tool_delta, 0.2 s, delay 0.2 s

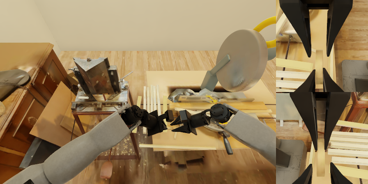R 177 631 244, -78 63 -4, -5 0 100, 27. L 133 626 241, 73 69 2, 4 -1 -100, 11. Base. Head 0 56. Camera 823, 1 81 58, 100 -1 0

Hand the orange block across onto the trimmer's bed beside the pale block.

R482504492493499506502 L480490463501501500489
